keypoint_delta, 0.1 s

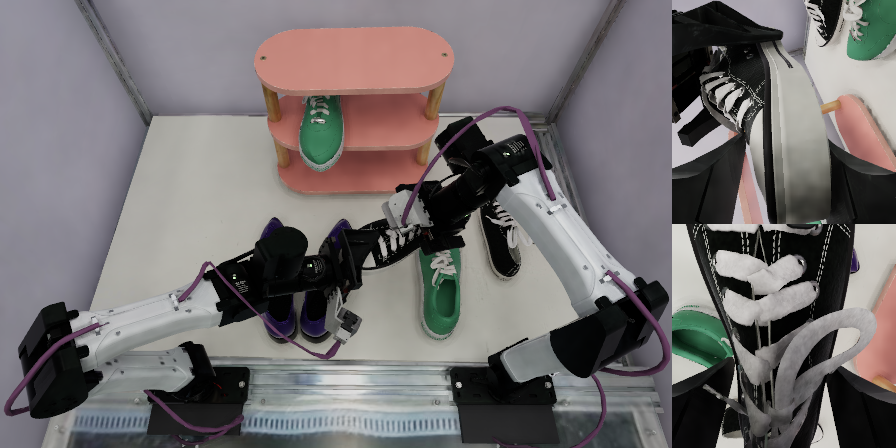R 142 703 397, -55 84 -1, -34 -21 92, 74. L 44 687 358, 92 29 26, -31 95 1, 53. Camera 947, -2 86 51, 100 2 0

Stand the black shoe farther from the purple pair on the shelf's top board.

R499500501482490537511506463 L504494497513462500488538500
